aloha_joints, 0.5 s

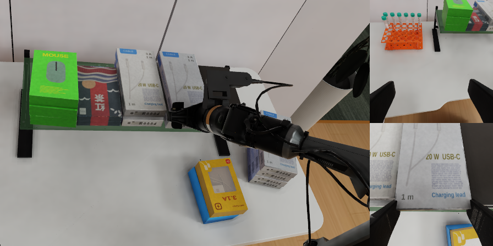R joints 36 89 -58 -46 40 72, 363 -154 208, 66 -3 -75, -6 -100 -1, 88. L joints -6 1 -28 -1 65 -2, 101 293 267, 84 -13 -53, -12 -99 6, 100. Camera -110 200 859, 52 -38 -76, -25 -92 29
[-0.104, 0.026, -0.490, -0.023, 1.134, -0.026, 1.00, 0.624, 1.548, -1.011, -0.811, 0.693, 1.257, 0.89]

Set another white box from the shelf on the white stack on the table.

[-0.104, 0.026, -0.490, -0.023, 1.134, -0.026, 1.00, 0.243, 1.144, -0.843, -0.367, 0.671, 0.498, 0.70]
